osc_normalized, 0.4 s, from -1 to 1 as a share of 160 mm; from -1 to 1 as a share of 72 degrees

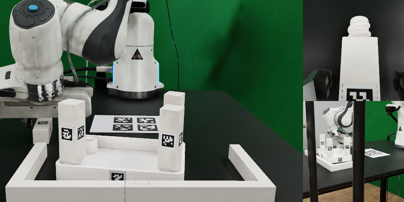R 366 -232 29, -55 -4 -84, -5 100 -1, 57. Camera 1151 -107 276, -96 14 -24, 13 99 3

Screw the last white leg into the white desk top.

[-0.002, 0.000, -0.001, 0.000, 0.000, 0.000, -0.44]
